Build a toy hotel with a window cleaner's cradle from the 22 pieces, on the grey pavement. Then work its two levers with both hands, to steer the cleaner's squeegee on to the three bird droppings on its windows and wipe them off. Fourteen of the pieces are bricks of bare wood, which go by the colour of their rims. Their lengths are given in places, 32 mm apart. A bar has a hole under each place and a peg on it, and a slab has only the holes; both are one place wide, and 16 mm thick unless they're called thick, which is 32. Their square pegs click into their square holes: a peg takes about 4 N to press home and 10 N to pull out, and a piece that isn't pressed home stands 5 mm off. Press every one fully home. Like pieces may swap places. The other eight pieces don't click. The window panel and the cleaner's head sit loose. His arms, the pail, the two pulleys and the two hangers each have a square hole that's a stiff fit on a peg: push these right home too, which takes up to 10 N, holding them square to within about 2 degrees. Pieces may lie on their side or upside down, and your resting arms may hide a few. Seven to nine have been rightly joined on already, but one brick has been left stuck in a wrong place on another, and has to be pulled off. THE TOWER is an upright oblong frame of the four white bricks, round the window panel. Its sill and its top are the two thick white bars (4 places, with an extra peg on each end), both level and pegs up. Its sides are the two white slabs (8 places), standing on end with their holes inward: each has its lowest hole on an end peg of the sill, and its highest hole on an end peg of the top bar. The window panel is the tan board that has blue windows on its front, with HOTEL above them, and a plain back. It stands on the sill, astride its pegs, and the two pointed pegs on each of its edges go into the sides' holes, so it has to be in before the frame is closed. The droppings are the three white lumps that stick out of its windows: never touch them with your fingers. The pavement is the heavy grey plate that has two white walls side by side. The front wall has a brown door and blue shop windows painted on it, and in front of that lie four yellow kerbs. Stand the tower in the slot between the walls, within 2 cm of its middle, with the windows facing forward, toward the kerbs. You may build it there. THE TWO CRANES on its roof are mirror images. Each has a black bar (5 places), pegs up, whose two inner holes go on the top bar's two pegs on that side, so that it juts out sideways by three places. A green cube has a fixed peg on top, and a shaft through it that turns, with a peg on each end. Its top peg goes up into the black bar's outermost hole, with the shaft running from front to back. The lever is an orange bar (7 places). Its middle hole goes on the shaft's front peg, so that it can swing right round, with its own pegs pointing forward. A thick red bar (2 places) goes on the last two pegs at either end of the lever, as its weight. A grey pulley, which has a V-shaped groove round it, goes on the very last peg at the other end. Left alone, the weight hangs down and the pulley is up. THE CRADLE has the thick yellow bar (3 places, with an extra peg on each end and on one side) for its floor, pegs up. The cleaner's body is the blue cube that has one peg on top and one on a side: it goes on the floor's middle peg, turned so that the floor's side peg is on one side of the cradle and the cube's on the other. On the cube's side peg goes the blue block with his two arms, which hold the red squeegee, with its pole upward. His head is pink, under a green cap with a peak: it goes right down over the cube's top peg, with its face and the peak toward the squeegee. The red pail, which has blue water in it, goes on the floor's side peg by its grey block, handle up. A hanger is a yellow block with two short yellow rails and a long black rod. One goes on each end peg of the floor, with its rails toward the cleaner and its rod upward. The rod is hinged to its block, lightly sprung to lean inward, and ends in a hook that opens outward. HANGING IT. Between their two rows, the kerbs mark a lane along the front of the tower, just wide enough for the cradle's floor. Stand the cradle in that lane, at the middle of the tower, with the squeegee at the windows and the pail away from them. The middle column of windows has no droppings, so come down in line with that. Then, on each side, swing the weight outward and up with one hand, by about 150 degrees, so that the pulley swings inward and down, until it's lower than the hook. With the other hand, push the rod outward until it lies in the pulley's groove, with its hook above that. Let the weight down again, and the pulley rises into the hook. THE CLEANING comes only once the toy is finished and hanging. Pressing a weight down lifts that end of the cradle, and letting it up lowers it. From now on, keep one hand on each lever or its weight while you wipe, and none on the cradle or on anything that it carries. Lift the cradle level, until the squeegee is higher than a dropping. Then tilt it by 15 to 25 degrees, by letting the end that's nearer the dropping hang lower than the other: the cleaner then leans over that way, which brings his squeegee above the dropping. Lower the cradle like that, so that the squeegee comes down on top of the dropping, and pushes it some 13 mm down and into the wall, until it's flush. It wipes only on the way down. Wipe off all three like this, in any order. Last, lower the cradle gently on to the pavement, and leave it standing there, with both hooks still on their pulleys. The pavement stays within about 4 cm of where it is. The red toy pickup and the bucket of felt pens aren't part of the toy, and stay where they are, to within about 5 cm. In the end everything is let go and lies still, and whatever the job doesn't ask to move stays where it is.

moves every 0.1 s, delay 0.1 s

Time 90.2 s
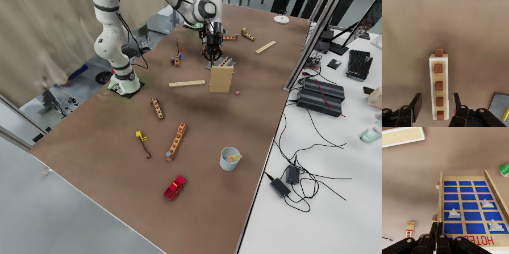C555 R530665473500581441600499498005e429554484 L527698598493599484592500462050e520549685

L500500498
hold
hold
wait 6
R502495510500494501494 L499502499
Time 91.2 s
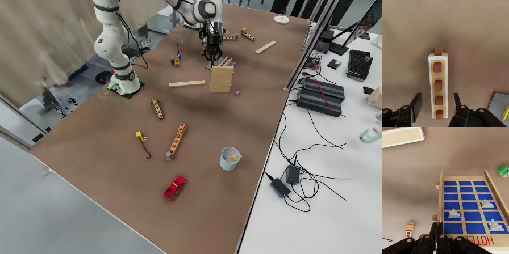C555 R530665473500581441600498498005e429554485 L527698598493599484592500462050e520549684

R506491520500489501494 L499504498
R510485532499483501494 L499504498
R511480540499479501494 L499503498
R508480534499481501494 L499502498
